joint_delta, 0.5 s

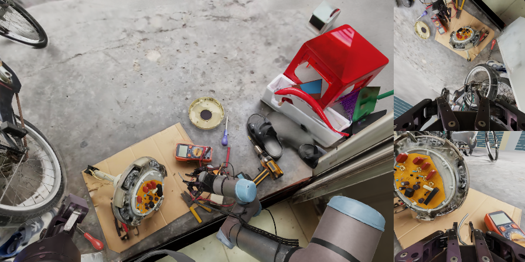R joints -52 -115 -126 23 102 169, 545 28 120, 47 64 -61, 82 -58 2, 26. L joints -82 -72 -61 -96 100 -35, 393 270 719, 62 26 -74, -64 72 -27, 57. Camera 302 50 1138, 41 -11 -91, -26 -97 0

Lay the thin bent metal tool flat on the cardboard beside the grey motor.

R498436529530509497475 L500500500500500500501
